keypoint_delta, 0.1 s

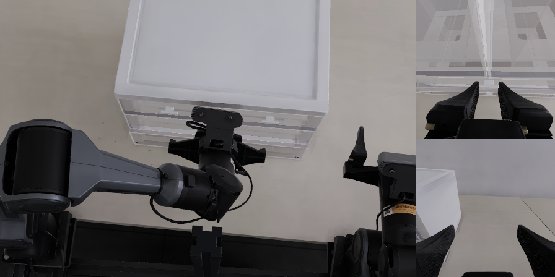R 306 785 284, 13 25 96, 99 -6 -12, 99. L 19 868 322, 4 73 68, 99 4 -10, 28. Camera 978, 0 94 34, 100 0 0

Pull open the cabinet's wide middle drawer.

R500500500 L502497533491492508514493506
